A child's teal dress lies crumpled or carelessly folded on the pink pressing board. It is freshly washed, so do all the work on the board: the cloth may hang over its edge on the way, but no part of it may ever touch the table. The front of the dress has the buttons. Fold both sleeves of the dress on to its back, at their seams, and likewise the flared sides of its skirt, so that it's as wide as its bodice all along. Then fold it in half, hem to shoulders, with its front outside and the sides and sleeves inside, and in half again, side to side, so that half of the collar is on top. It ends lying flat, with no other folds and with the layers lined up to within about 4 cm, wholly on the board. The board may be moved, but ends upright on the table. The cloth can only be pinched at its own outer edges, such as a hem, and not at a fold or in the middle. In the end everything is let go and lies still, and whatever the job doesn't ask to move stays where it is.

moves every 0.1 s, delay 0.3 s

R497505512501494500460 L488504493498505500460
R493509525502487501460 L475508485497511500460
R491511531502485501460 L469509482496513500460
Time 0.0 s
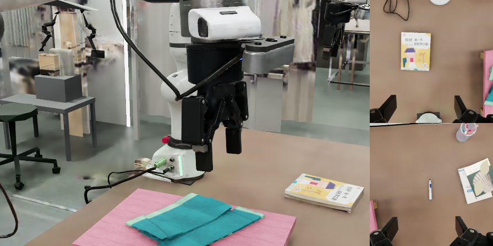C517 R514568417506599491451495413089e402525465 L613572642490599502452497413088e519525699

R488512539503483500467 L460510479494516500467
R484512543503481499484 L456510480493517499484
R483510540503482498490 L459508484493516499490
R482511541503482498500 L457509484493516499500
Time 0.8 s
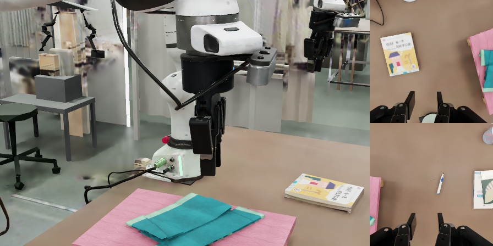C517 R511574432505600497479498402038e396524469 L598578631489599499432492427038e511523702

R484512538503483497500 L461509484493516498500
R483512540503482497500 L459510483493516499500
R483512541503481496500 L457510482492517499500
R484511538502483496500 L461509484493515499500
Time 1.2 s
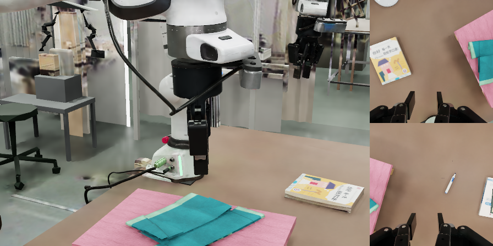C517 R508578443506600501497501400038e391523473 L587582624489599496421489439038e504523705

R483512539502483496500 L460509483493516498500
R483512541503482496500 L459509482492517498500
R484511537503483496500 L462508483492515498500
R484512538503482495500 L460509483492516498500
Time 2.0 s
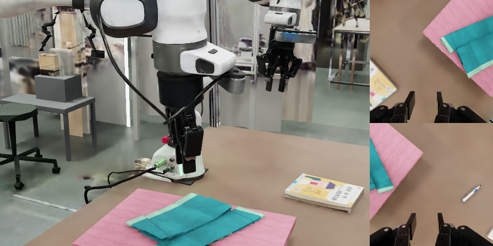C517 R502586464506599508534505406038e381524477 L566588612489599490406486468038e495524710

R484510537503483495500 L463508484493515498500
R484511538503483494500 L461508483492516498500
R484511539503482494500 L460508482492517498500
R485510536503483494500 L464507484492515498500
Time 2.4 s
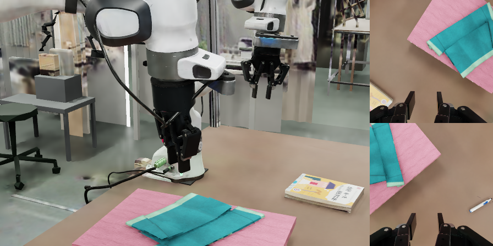C517 R499590474507599512551507414038e376524478 L555592605490599487402488484038e493524713

R483511537503483494500 L462507484493515497500
R483511539503482493500 L460508483492516497500
R484510535503483493500 L463507484493515497500
R483510537503483493500 L461507483493516497500
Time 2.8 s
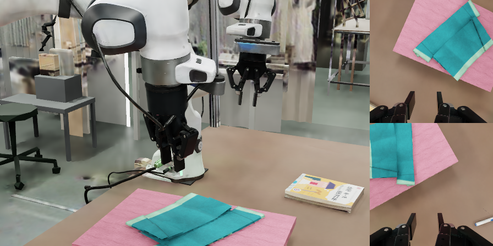C517 R496594485507599516566507426038e372525478 L545595599489598484401489501038e491524714

R484510536503483493500 L463507484493516497500
R485509534503484493500 L465506485493515497500
R487505524502489494500 L475503490494511498500
R488504520502491495500 L479502492494509499500
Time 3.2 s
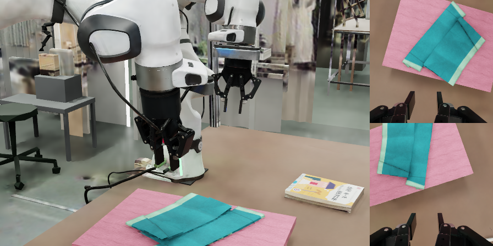C517 R493598495508598519579506439038e369525478 L534599593490598481402493516038e490525716

R489502518502492495500 L482501493495508499500
R490502518503492495500 L482501493495508499500
R491502517503493495500 L483501494495507499500
R491501514502494496500 L484500494496506500500
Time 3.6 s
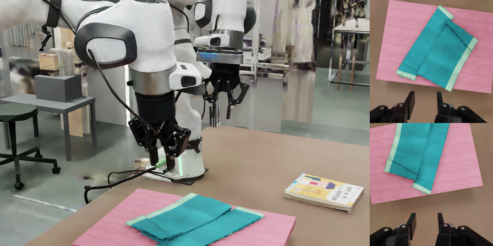C517 R491601502508597521587504450038e367525478 L526601589490597479404496527038e490525716

R491500512502495496500 L486500495496505500500
R492500512502496496500 L487500495496505500500
R492499512502496496500 L488500495496505500500
R491500512502496496500 L488500495496505500500
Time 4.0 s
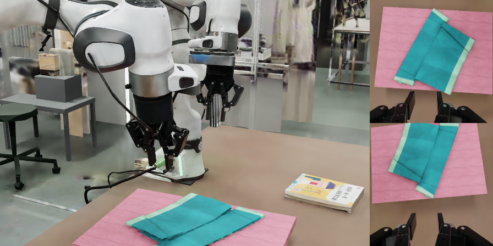C517 R490603506508597523590503457038e366526477 L523602587490597478406498533038e490525716

R492499510502497496500 L490499496497504501500
R493498507502498497500 L492499497497503501500
R493497505502499497500 L494498498498502501500
R494496504502500497500 L495498498498502501500
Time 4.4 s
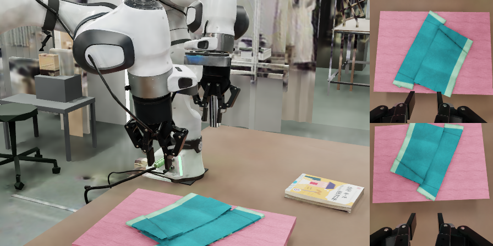C517 R489604509508597524592502460038e366526477 L520603586491597476407500536038e490525716

R494496504502500497500 L495498498498502501500
R494496504502500497500 L495498498498502501500
R494497503 L496498499
R495498502 L497499500
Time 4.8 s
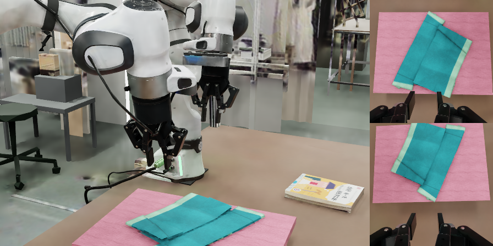C517 R489604510508597524592502461038e365526477 L520603585490597476407500537038e490525716

R497499501
hold
L501499502
R502501500 L501499502
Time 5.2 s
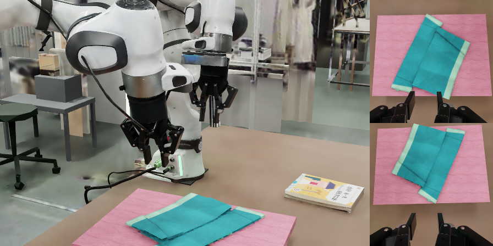C517 R487603510511596526592500461038e362527477 L518603585489596475408500539038e490525716

R502501500 L501499502
R502501500 L501499502
R502501500 L501499502
R502501500
R502501500
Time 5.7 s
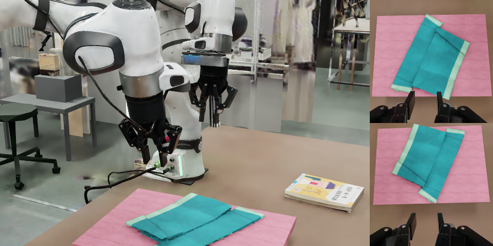C517 R487603510511596526592499461038e361527477 L518603585489596475408500539038e490525717

R502501500
R502501500
R502501500
R502500500
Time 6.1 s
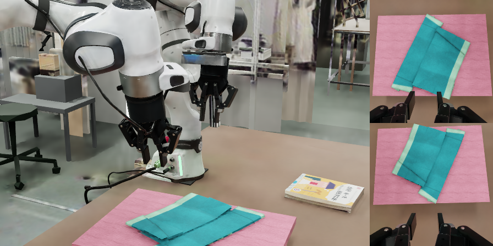C517 R487603510511596526592500461038e361527477 L519602585490596475408500539038e489525717

R502500500
R502499500
R502499500
R502498500
R502498500
R502498500
R493489495 L487507495502503498500
R483481490 L475513490505506496500
R475475485 L466519486506508494500
R467471481 L463525482508509492500
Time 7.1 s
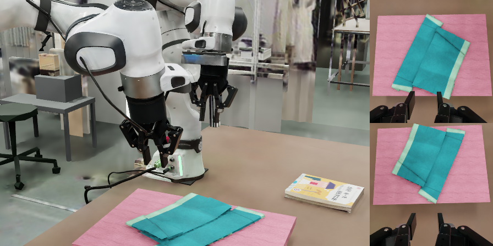C517 R487603510511596526592500462038e362527477 L518602585489596475408500539038e489525717

R463470478 L466527479509508490500
R461471478499500498500 L469526476509507491500
R461476477 L470526474509507492500
R461481476 L470527472509507492500
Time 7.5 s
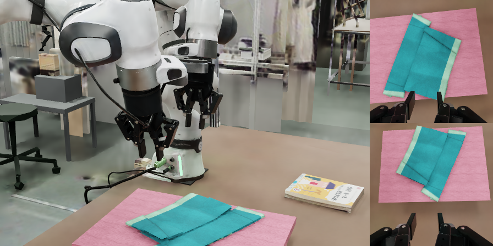C517 R484598508510596527592502462038e359528476 L507607584491598480412502547038e489525715

R462486476 L471527472508506493500
R463492475497501499500 L470529472508506493500
R463496474497501499500 L470530473508506494500
R464499474497501499500 L472530473507506494500
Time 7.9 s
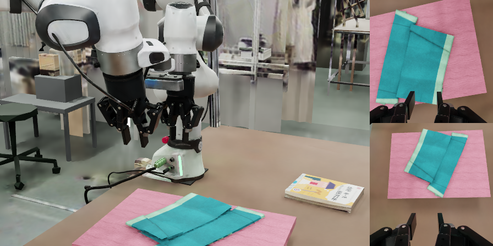C517 R476589504511595530593501462038e350531475 L497616581497599489417504556038e492524707

R464502475497501499500 L471532473507505495500
R464504476497501499500 L471533474507505495500
R465506477497501499500 L472533474507505495500
R466507477497502499500 L472534475507505496500
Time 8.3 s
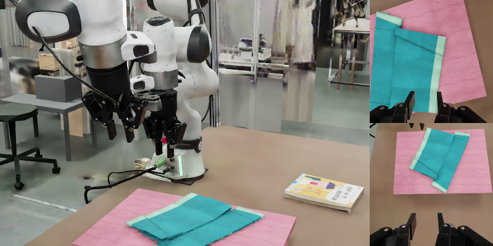C517 R469585500511595530593502463038e344534475 L488625577503600496422504563038e498524695

R466508477497502499500 L473534475507505496500
R467509478496501499500 L475532476507504496500
R472509481496501499500 L482523479505502496500
R475510483496501499500 L485519480504501497500
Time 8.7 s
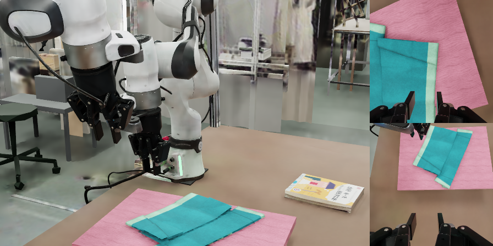C517 R463585496511594531593502462038e339538474 L479636573507600502428503569038e503527682

R477510483497501499500 L489515481503500496500
R478510483497501499500 L492512482502500496500
R479509484497501500500 L493511482502500496500
R480509485497501500500 L495509483501500496500
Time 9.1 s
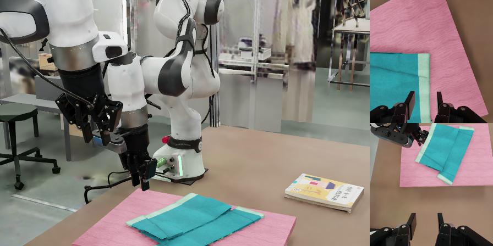C517 R459585494511594531593501462038e334541474 L472645571508599508432500573038e507532670

R481509486496501499500 L497508483501499496500
R482509487496502499500 L498507484500499496500
R482509487496502499500 L498506484500499496500
R481509487497502499500 L498506485500499496500
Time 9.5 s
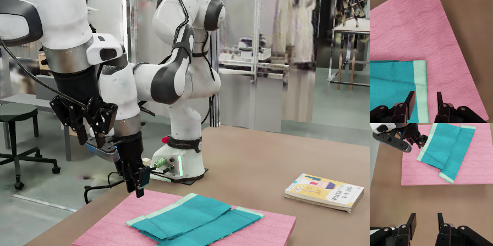C517 R456585492511594532593502463038e333542474 L469649569509599510434498575038e507535665

R482508487497501500500 L499505485500498496500
R483508487497501500500 L501503485500498497500
R485508488496501500500 L502501486500498497500
R486508489496501499500 L504500486499498497500
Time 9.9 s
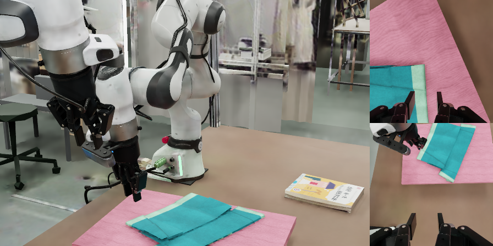C517 R455586491511594531593501462038e331543474 L467651569510599512435498576038e507536662

R486508490496501499500 L504499486499498497500
R486508490496501499500 L504499487499498497500
R488506492497501499500 L504498487499498497500
R491504494 L503499489499498497500
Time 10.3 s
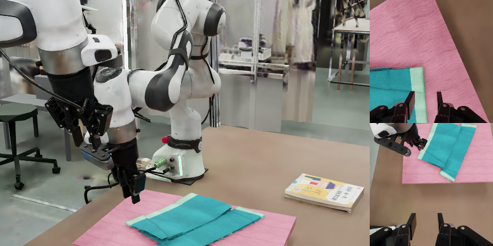C517 R454586491511594531593502463038e331544474 L466652568510599513435497576038e507537660

R495501497 L500500492
L499501496
hold
R503499500
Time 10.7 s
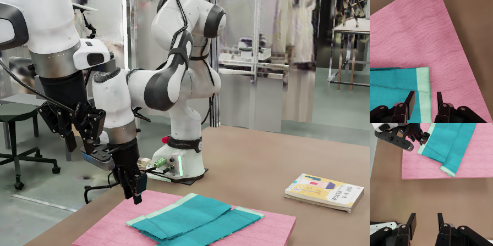C517 R451588488512595528593500462038e328547475 L468652566513598512434500575038e508538659

R503500500 L500498502
R503500500 L500498502
R503500500 L501498502
R503500500 L502498502
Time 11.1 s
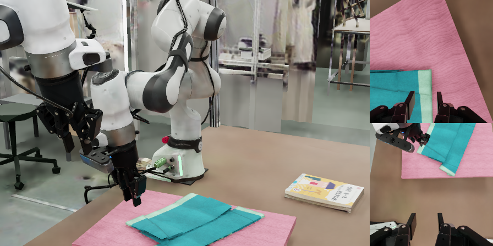C517 R450588488513595528592499462038e326548475 L467652565513598512433500574038e508540657

R503500500 L502498502
R503500500 L502498501
R503500500 L502498501
R503499500 L502498501
R502498501 L502498501
R502497501 L502499502
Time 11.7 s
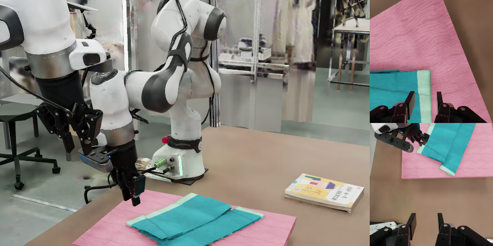C517 R450588488512595528592499462038e327548475 L467652565513598512433500575038e508540657

R502496501 L502499502
R502496501 L501500502
R501498501 L501500502
L500501502
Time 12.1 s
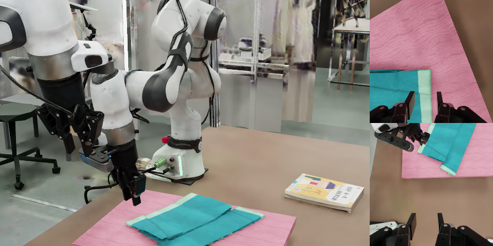C517 R451588488512595528592500462038e327547475 L467652565513598512433500574038e508540657

L500501502
L500501502
L501501502
hold
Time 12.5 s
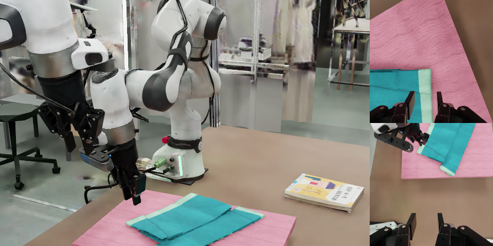C517 R451588488512595528592500462038e327547475 L467652565513598512433500574038e508539657

hold
hold
hold
hold
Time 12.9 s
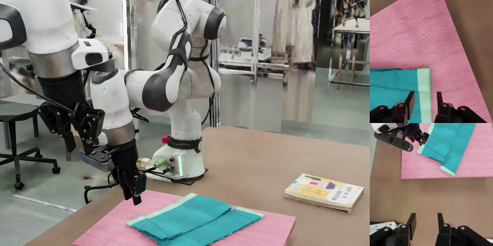C517 R451588488512595528592500462038e327547475 L468652565514598512433500575038e508539658

L499501499
L500513501
L502522503
L503525503
L504527502
L503525500
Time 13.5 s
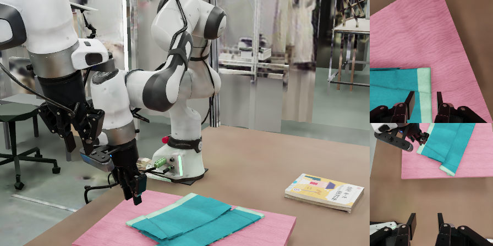C517 R451588488512595528592500462038e327547475 L468653566513598512434500575038e508539658

L502524498
L500522497
L499518496
L499517495
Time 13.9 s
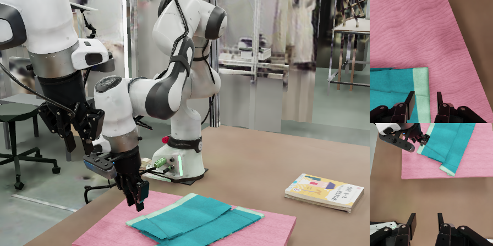C517 R451588488512595528592500462038e327547475 L469658568514598512434500575038e509539658

L499516495
L499517495
L498518495
L498517495
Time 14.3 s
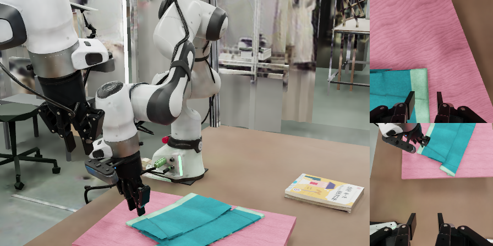C517 R451588488512595528592500462038e327547475 L470662569513598512434500575038e509540657

L498514495
L497511494
L497509494
L497508494
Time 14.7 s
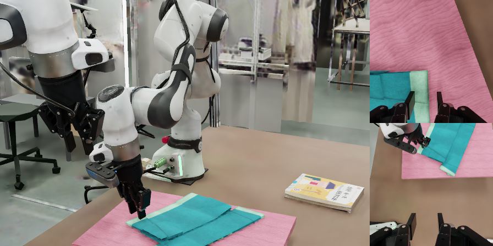C517 R451588488512595528592500462038e327547475 L470664569513598512434500575038e509541656

L497508494499499501462
L497508495500499501462
L498506496500499500462
L496506499501500500479
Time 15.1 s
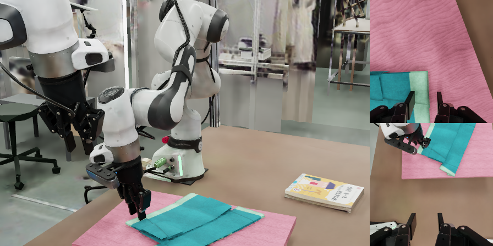C517 R451588488512595528592500462038e327547475 L470665569513598512434500575038e510541656

L499505498501500500488
L499505498501500500488
L499505498501500500488
L499505498
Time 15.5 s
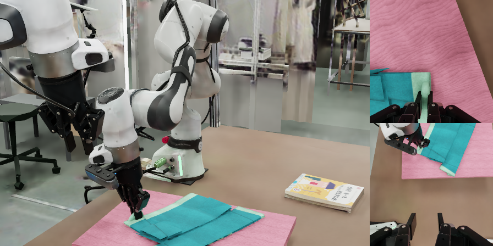C517 R451588488512595528592500462038e327547475 L470665568513599511434501575012e510541655

L499505498
L499505498
L499505498
L499505498
L499505498
L499505498
L499505498
L499505498
L499505498
L499505498
L499505498
R499498496501500500500 L500490499501493501490
R497496492 L500475500501487501490
R496495490502500499500 L501465501501485501490
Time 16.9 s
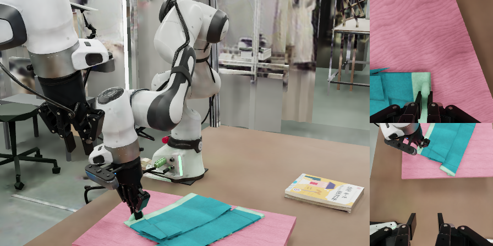C517 R451588488512595528592500462038e327547475 L470665568513599511434501575012e510541655

R495494486 L501452505502482501490
R493493484503500499500 L502443508502480501490
R492492484 L502444510502481501490
R490491484502499498500 L502443512501481501490
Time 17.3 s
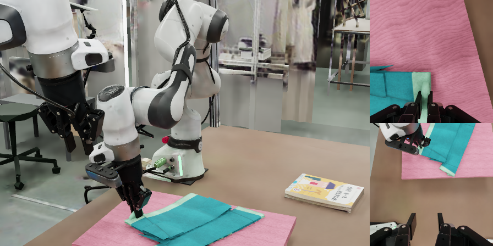C517 R451588488512595529592500461038e327547474 L470662567512599511426501568012e509541656

R489490483502498498500 L501443514502480502490
R488490484501498498500 L500447515502482502490
R487489484501498498500 L500446515502482503490
R486488484501498498500 L500445516502481503490
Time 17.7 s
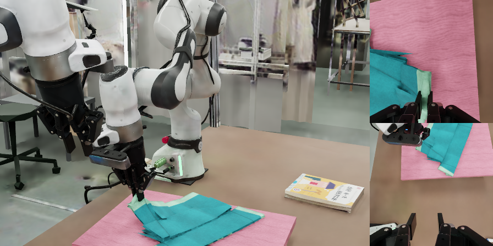C517 R451587485513594531591501460038e327547474 L471649567511599513415503552012e508537661

R486488485502498498500 L499447516502481503490
R487488485502498498500 L500445516502481503490
R487489485502498498500 L499444517502481503490
R487489486501497498500 L498445516502482503490
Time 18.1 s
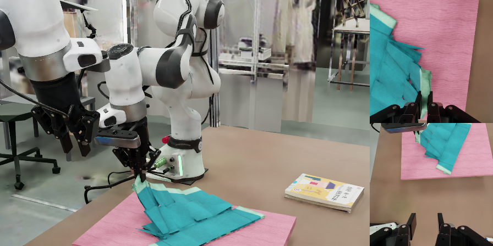C517 R451586482514593533591501459038e326548473 L473636568508599514407503535012e507533667

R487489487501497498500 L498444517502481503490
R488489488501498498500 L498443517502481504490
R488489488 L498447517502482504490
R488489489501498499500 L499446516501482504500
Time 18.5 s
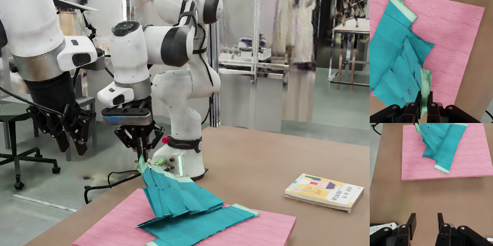C517 R450584480515592535591501459038e326549473 L475622570506599515402503517012e506531672

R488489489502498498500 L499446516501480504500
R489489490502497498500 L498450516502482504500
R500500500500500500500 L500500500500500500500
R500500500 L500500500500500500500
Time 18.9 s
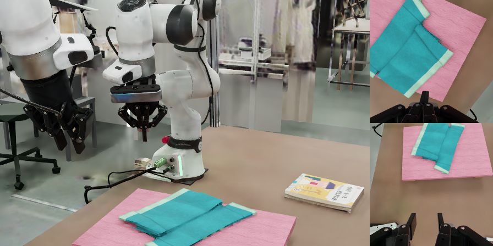C517 R449583478516592537591501459038e325549473 L476609572503599516400503498000e505529676

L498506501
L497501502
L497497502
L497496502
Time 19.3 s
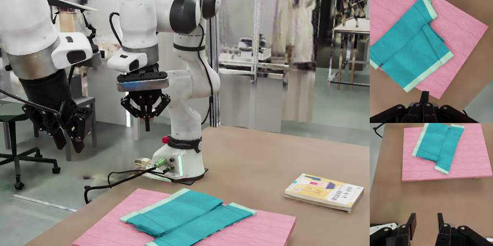C517 R449582478516591537591501459038e325549472 L478604572502599515401504489000e504528678

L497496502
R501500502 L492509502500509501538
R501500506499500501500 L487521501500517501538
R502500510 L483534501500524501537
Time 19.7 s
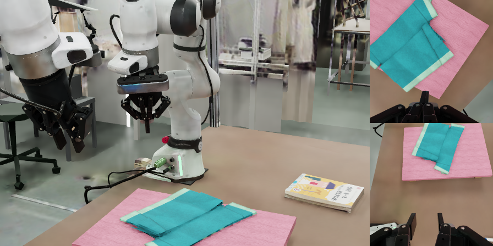C517 R449582478516592537591501459038e325549473 L478605572502599516401504489000e504528677

R503500512498500501500 L481543502501528501524
R503501513498500501500 L481548502501529501510
R504502514 L482549502502529502500
R503501511500500501500 L487535502501522502500
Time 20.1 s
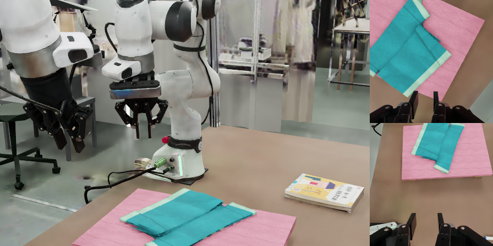C517 R449583479515592535591500459038e326549473 L475610572504599514400504502033e504529677

R503502511500500501500 L488535502502522501500
R503504512 L489536501501523501500
R504503512 L490531501501520501500
R503505513501499501500 L488536502502520501500
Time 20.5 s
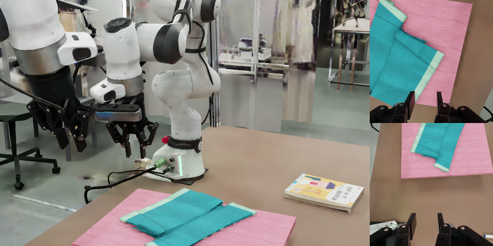C517 R449584481515594531591500459038e326548474 L470624572506599514404502526038e504530673

R503506513500499501500 L488537501502520501500
R503506513 L488536501502520502500
R503504511 L491526501502515502500
R502503510 L493522501501513502500
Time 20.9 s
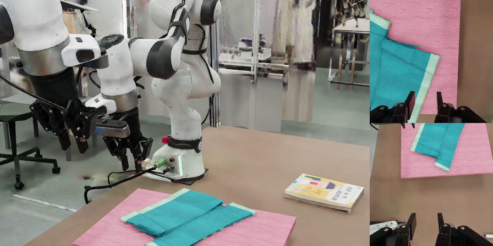C517 R450585483514595530591500459038e326548475 L467634572509599514410502544038e505532670

R502502510 L494518501501512501500
R502502510502500500500 L495517501501512501500
R502502510 L494515502501511501500
R502502510 L494514502501509501500
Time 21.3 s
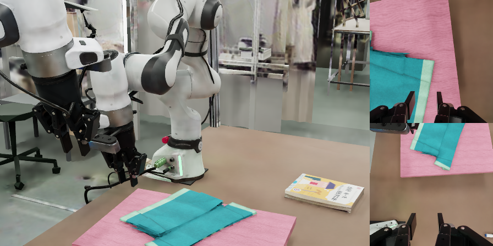C517 R450587484513595528591500459038e327548475 L464643572510599514417501555038e505534665

R502501510 L495512502501508501500
R501501510 L496511501501508501500
R501501509 L496510501501508501500
R501501509502499500500 L497510501501508501500
